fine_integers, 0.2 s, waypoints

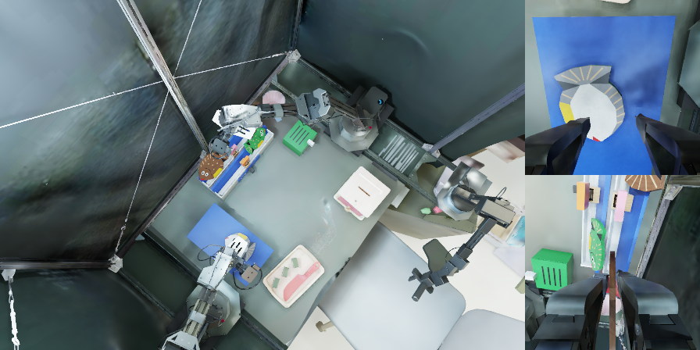R 317 -109 249, -1 -15 -99, 99 16 -3, 7. L 65 256 132, 1 -9 -100, -1 100 -9, 51. Camera -40 195 1511, 14 -17 -97, -78 -62 -1
31670,-10904,24878,19751,23199,-1753,675,6521,25643,13244,-218,31332,-1383,5130

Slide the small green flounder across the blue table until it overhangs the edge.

32801,-11512,24457,21282,22480,-1862,0,6530,25637,13243,-213,31331,-1388,5124
